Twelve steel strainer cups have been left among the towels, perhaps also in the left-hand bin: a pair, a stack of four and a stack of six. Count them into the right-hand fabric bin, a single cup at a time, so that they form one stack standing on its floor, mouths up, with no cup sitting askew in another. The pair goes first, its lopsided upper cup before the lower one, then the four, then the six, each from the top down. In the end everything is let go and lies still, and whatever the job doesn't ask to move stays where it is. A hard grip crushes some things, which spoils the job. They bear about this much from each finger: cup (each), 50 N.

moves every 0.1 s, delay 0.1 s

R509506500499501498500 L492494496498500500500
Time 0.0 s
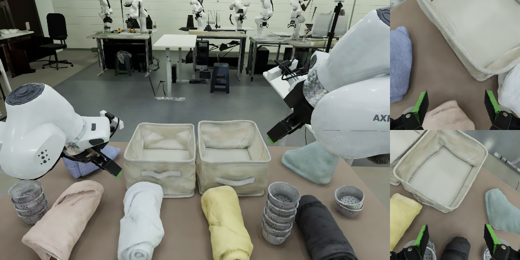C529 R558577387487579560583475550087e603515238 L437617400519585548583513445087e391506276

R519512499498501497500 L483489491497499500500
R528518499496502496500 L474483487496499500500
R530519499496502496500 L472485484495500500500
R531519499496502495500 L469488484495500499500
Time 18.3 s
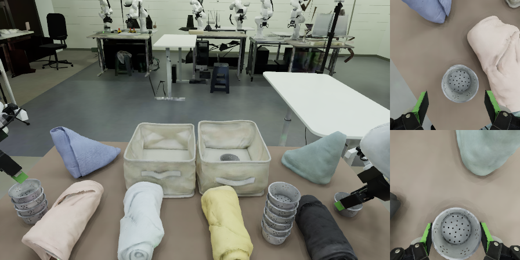C529 R616636386477587544588500547075e612508272 L386605376518594529585500447087e379517241

R500500499500500500460
hold
R500488499
R500476499
R498457499500502501490
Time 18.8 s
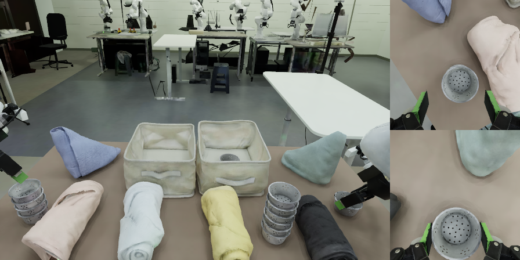C529 R616631386477587544588500547075e610508267 L386605376518594529585500447087e379517241

R498449499500504501490
R494444501500505500490
R491443502499506499490
R484445506499506499490
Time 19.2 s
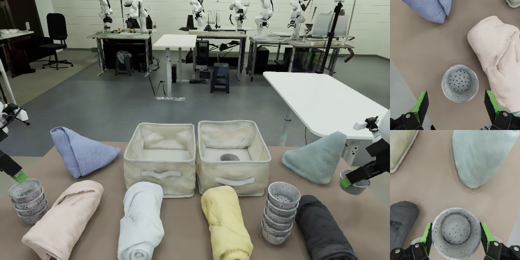C529 R613609387479586547591500541075e606510252 L386605376518594529585500447087e379517241

R479448509499506499490
R468458515499506500490
R462465518499506499490
R463479518499505499490
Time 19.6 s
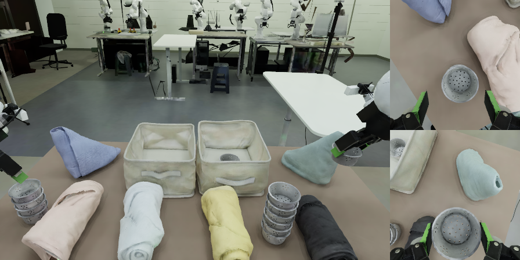C529 R600590393483586548594500534075e601511248 L386605376518594529585500447087e379517241

R470490516499504499490
R474499515499504500490
R471499516500504500490
R469502516500504499490
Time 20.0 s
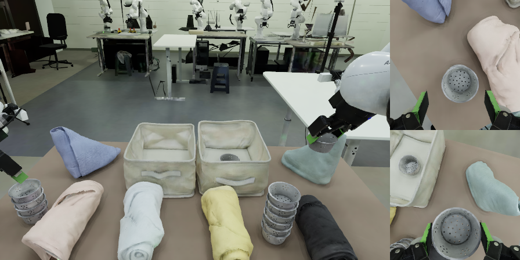C529 R588587399485587548596501529075e598509253 L386605376518594529585500447087e379517241

R470503516500504499490
R472504517500504499490
R472503517500504499490
R472504517500504499490
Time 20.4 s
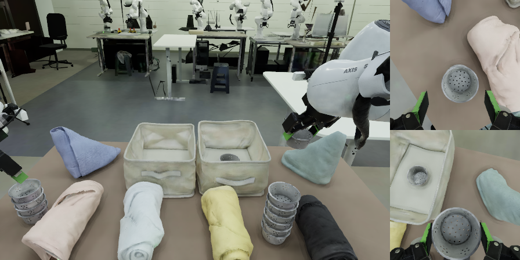C529 R575589405487587548597501524075e595508260 L386605376518594529585500447087e379517241

R471504517500504500490
R472504518500504500490
R472504519500504499490
R473504519500504499490
